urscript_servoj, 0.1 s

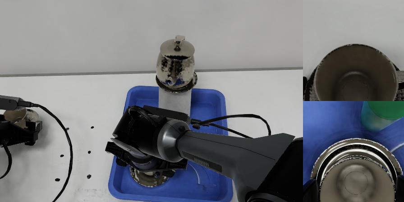R joints 49 135 -101 -24 53 77, 377 11 32, 33 -9 -94, -29 -96 -1, 70. L joints 12 123 -56 35 -32 -18, 495 330 39, 80 -15 -58, -19 -98 0, 93. Camera 13 -1 620, 68 1 -73, -1 -100 -3
servoj([0.8472, 2.3607, -1.7620, -0.4176, 0.9290, 1.3410]) # right
rq_move(76) # right
servoj([0.2054, 2.1448, -0.9754, 0.6077, -0.5584, -0.3151]) # left
rq_move(17) # left

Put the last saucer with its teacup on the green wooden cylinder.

rq_move(74) # right
servoj([0.2067, 2.1359, -0.9716, 0.6153, -0.5685, -0.3261]) # left
rq_move(54) # left
